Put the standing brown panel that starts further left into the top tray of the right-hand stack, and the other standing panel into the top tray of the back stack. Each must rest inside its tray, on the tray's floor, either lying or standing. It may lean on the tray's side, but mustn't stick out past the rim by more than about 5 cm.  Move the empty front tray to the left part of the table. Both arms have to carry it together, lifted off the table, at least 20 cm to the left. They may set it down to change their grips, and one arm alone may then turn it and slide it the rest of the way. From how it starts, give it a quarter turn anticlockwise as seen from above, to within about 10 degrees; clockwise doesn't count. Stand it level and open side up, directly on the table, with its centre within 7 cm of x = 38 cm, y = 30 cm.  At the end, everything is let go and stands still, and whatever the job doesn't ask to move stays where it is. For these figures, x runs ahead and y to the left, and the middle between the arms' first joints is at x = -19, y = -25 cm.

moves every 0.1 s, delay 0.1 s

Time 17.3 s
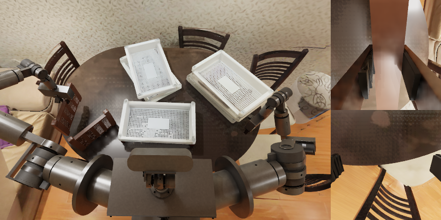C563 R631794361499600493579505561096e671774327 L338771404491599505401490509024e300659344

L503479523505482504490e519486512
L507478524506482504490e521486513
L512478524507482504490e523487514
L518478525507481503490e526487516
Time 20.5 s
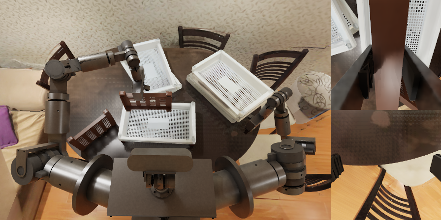C563 R631794361499600493579505561096e671774328 L462749396500600501497501400024e384665380

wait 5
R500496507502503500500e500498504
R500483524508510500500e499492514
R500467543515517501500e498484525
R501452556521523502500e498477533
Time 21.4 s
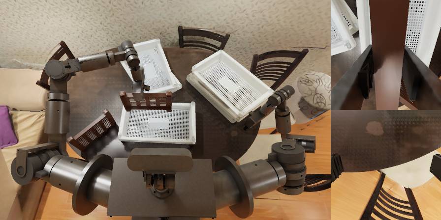C563 R631789369499600502585500552096e670771332 L462749396500600500497500400024e384665380

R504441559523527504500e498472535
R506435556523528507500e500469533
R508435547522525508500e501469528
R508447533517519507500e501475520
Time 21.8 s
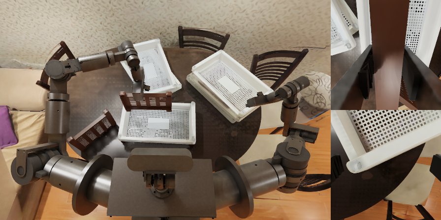C563 R633763393500593536599495512096e670760345 L462749396500600500497500400024e384665380

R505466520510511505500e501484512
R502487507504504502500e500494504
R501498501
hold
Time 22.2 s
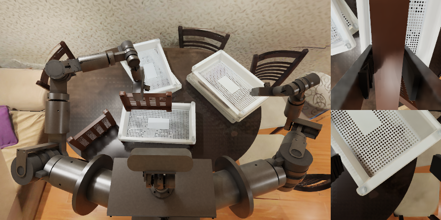C563 R636751400501588548600500497096e671754351 L462749396500600500497500400024e384665380

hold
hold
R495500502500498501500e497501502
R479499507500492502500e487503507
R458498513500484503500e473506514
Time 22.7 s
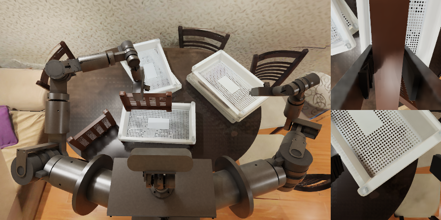C563 R633751401499588548600501500096e668755352 L462749396500600500497500400024e384665380

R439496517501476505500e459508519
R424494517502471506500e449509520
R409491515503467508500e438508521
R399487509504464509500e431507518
